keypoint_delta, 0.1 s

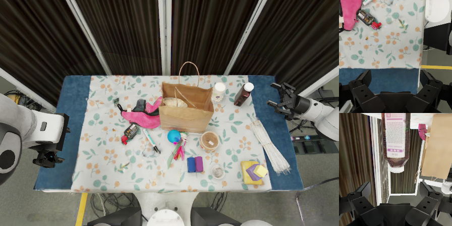R 436 719 390, -92 -15 37, -38 1 -93, 85. L -345 570 128, 0 100 0, 0 0 -100, 85. Camera 872, -1 92 38, 100 2 0

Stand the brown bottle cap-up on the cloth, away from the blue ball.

R502495503499508502499504492 L500500500500500496500500505
